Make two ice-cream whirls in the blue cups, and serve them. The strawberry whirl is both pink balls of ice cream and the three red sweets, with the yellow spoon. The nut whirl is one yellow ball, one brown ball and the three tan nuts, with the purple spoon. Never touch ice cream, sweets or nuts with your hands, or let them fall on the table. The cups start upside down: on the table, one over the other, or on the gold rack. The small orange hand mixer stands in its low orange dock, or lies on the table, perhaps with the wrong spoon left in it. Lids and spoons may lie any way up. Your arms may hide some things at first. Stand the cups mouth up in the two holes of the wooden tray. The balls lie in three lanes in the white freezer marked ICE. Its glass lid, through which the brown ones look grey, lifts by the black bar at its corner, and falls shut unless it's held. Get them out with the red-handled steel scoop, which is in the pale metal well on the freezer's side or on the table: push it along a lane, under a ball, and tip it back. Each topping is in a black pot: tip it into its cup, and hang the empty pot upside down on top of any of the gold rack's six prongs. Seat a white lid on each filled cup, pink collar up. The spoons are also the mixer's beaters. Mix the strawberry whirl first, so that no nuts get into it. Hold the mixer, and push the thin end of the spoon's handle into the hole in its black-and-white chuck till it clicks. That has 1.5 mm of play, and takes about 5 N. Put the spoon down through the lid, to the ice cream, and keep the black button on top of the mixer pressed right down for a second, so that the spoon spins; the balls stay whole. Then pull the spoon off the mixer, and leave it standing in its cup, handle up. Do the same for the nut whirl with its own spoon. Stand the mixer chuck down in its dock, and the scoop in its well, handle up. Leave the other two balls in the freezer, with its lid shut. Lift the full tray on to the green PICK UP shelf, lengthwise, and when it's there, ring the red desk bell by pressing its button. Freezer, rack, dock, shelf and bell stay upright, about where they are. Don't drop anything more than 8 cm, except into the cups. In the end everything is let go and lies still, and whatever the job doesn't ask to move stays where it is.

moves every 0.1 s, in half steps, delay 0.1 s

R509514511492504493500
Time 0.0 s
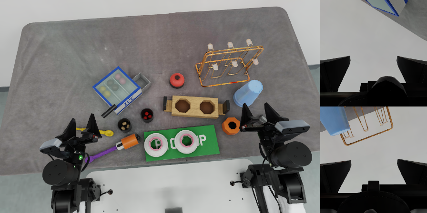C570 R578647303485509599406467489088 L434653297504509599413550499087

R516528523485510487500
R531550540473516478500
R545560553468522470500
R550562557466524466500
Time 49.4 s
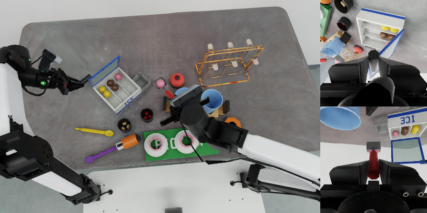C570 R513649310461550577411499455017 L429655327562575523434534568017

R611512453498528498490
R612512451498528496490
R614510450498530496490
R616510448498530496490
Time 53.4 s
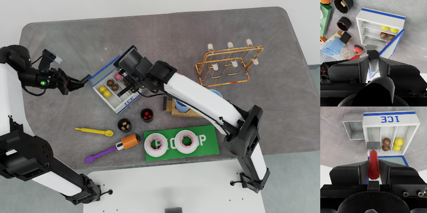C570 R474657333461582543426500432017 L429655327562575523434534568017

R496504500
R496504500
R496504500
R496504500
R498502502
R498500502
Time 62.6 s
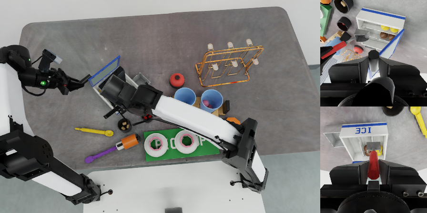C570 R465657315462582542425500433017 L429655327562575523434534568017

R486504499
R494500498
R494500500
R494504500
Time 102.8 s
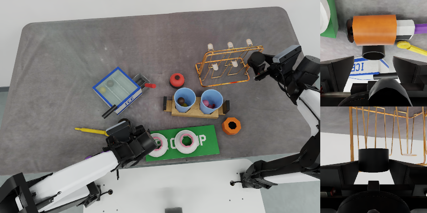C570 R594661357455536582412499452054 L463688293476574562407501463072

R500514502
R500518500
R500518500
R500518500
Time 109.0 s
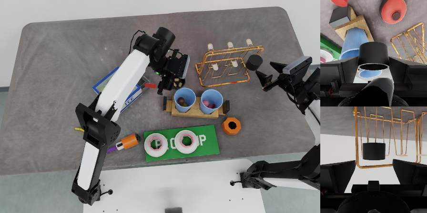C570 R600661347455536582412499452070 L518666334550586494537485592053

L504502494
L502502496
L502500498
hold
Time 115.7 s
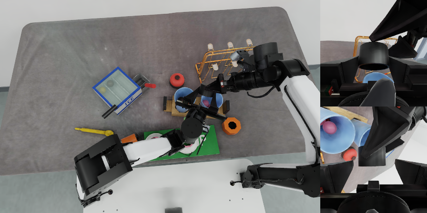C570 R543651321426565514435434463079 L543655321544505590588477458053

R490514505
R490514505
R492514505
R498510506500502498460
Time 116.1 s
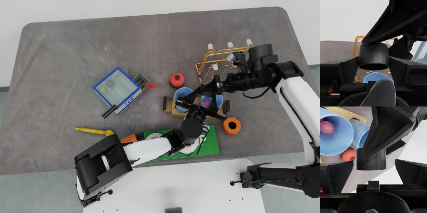C570 R541653322426565514435434463079 L543655321544505590588477458053

R502506504500502498460
R502506504502502498473
R498502502502500500484
R498502500502500500485
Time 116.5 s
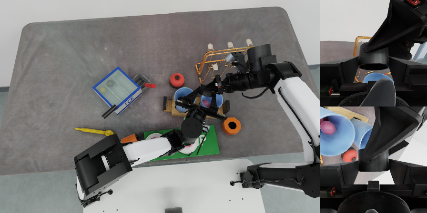C570 R541654322426566515434434464054 L542654321544505590588477458053

R500500500500500500485
hold
hold
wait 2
L500500500500500500520
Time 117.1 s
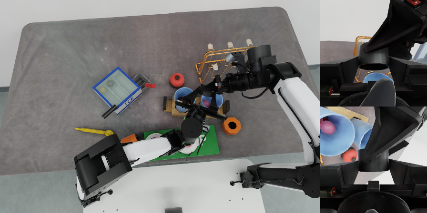C570 R541654322426566515434434464054 L542655321544505590588477458053

L500500500500500500520
L500500500500500500514
hold
hold
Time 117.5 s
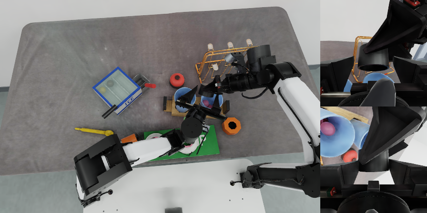C570 R541654322426566515434434464054 L542654321544505590588477458072

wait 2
L488500477
L475498454
L467498432494498498500
L459500423488496495500
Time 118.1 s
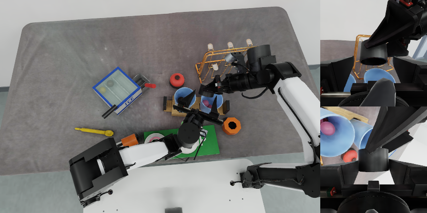C570 R541654322426566515434434464054 L540654315544505589588478458072

L466514444465492490500
L472526470445488484500
R507502518515504493490 L473536480433486481500
R516502535527508488490 L473544478429484481500
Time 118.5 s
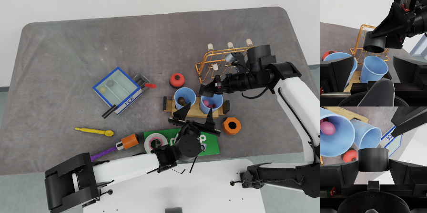C570 R541654323426566516434435463054 L535655306542522588587462468072

R526504558543514481490 L476546474427486481500
R531506572554518476490 L476544472425486481500
R537504583562520472490 L474540474425486481500
R536502585564520472490 L474538472427486479500
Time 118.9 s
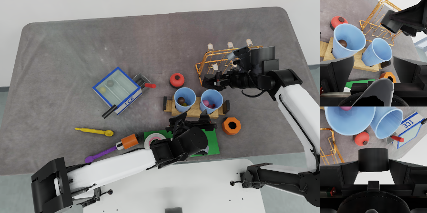C570 R546654332437566540423455454054 L531661303540553575582443497072

R536500587564520472490 L476536470427486479500
R534496586564520472490 L478534468427486479500
R529492572554518476490 L480532467427486479500
R524492558545514481490 L480530465427488479500
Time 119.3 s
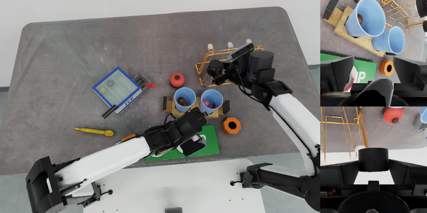C570 R552655346454555570413487453054 L527666299543576549573439531072

R514494533527508490490 L482528465425488479500
R507494515512504495490 L482526465425488479500
R502496504 L482526463425488479500
L484524463425488479500
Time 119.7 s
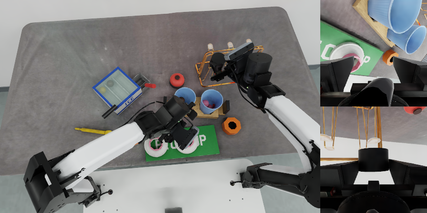C570 R554654352460546579410499456054 L523671295552584517560450562072

L484524463425488479500
L483526461425490481500
L483524461427490481500
L484520463429490479500
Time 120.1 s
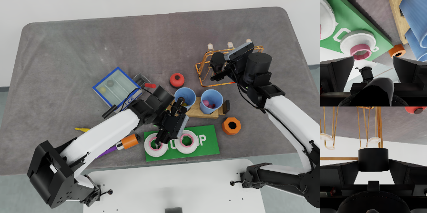C570 R554654352461546580410500456054 L520677291563577486549475584072

L488512469441492484500
L492506475455494487500
L495500482474498492500
L497500486486500497500
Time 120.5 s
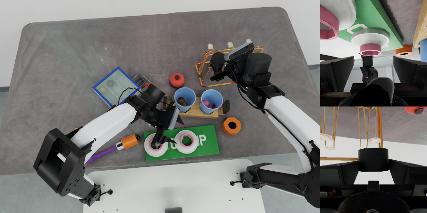C570 R554654352461546580410500456054 L518680287571563468543498590072

L499498490494500498500
L499498492494500500500
L499498492494500500500
L499496492
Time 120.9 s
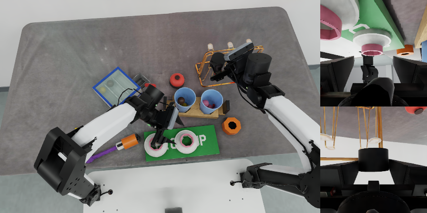C570 R554654352461546580410500456054 L518680286571562466543500590072

L498498494
L498500496
hold
hold
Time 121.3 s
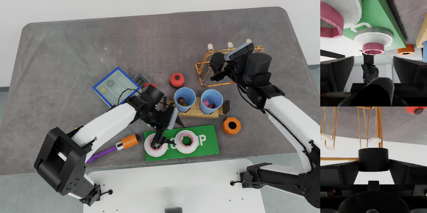C570 R554654352461546580410500456054 L518680286571561465543502590072

hold
R500516500
R500530500
R500536500
R500530502
R500522502
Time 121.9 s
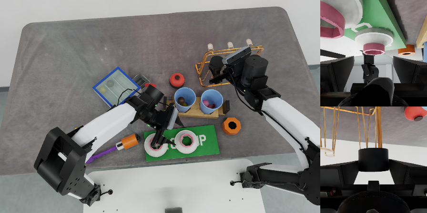C570 R554659351461546580410500456054 L517680286571561465543502590072

R500516502502500502490
R500514502
R500514502
R500514502
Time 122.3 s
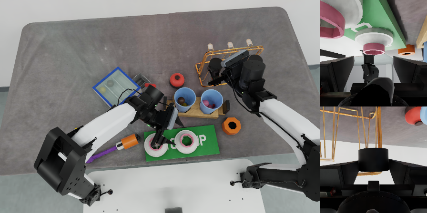C570 R554662351461545580410500456054 L517680286571561465543502590072

R500516500
R500516500
R500510500
R502504502
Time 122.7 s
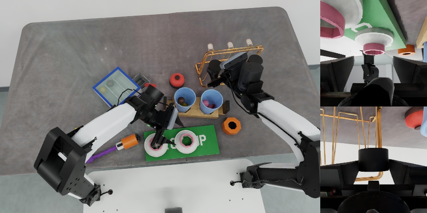C570 R554665351461545580410500456054 L517680286571561465543502590072

hold
hold
hold
hold
hold
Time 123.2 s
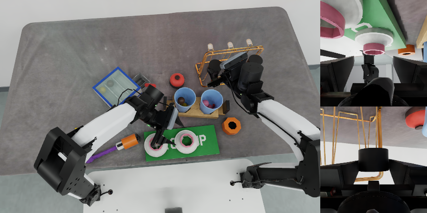C570 R554665352461545581410500456054 L517680286571561465543502590072

hold
hold
R500502498500500500518
R500502498500500500518
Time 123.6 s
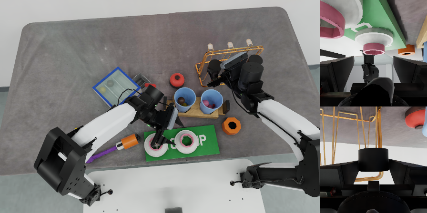C570 R554665352460544580410500456056 L517680286571561465543502590072

R500502500500500500513
hold
hold
hold
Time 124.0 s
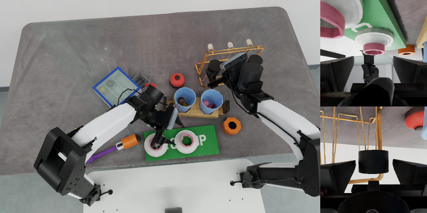C570 R554666351461545580410500456070 L517680286571561465543502590072

hold
R509488483 L512508495
R519478463 L525518490
R531470450 L531524486
R540472447 L531528488
R533480456 L524524496
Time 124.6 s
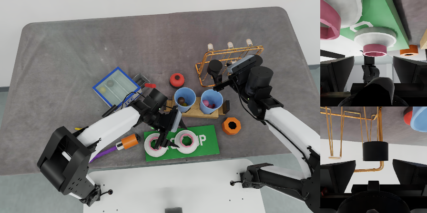C570 R559660345461543582410500457070 L521682283572560464543502590072

R538482464 L520520497
R548480465 L520520495
R554474468498498498500 L520522495
R546472471 L514516499502500500463
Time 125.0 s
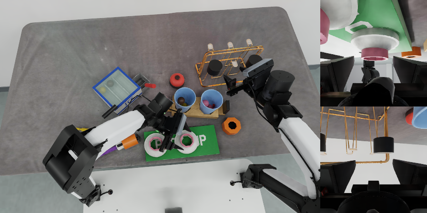C570 R569655339462544582409500458070 L525685281572560464543502590072

R542474475 L506510502502498500463
R521486483 L502506504502498500477
R503494490 L500506502502500502485
R496498496 L500506502502500502485
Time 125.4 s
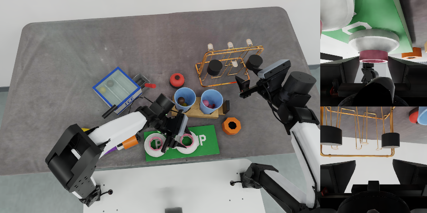C570 R576651335462544581409500458070 L527686281572559465543502590051

R498498498 L500506502502500502485
R498496498 L500506502
R496496498 L500506502
R498496500 L500482502
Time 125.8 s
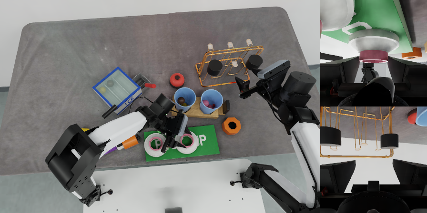C570 R576651335461544581410500457070 L527686281572559464543502590051

L500460502
L505434508502498500490
L511420513500496498490
L511426515
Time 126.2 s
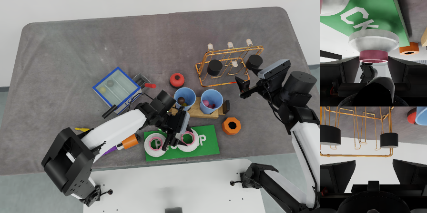C570 R575651335461544581410500456070 L527679283571561467542501591051

L513430517496494500490
L516428523496492500490
L520426527498492498490
L513454515498494498490
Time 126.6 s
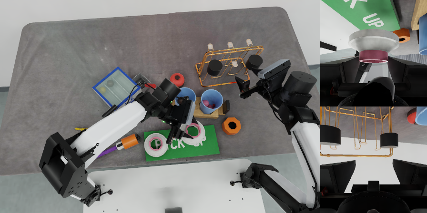C570 R575651335461544581410500456070 L531666288573561470538500592051

L518470525496492500490
L529470544496486502490
L538462557498484500490
L524474534498490498490
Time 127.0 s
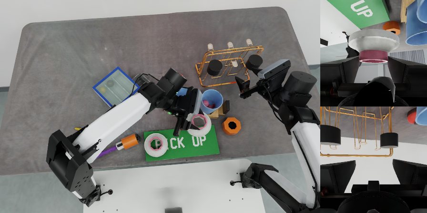C570 R575650335461544581410500456070 L535659295574562474532501595051

L524488536498488498490
L535494552498486498490
L544494567498482498490
L527494544498488498490
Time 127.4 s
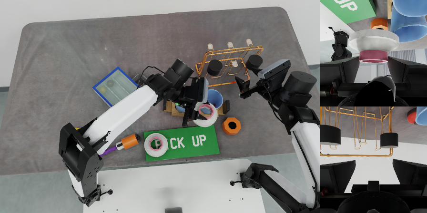C570 R575650335461544581410500456070 L541658303576562480525502597051

L524498536500488496490
L526500538500488496490
L529502544500488496490
L524500536500490496490
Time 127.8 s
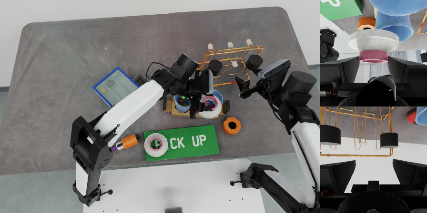C570 R575650335461544581410500456070 L546660311577562486517502599051

L518496529500492494490
L516494525500494494490
L515494521500494496490
L513494517
